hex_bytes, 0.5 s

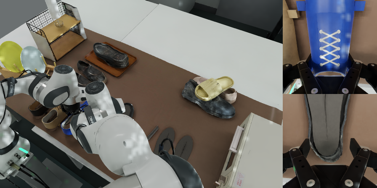R -147 889 454, 3 100 6, 89 0 -45, 75. L -337 923 520, -9 99 -12, 89 3 -46, 70. Camera 965, 0 80 60, 100 -1 0

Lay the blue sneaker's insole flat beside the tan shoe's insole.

81C8039038107E47FF23F8067F98247FF80F800A68
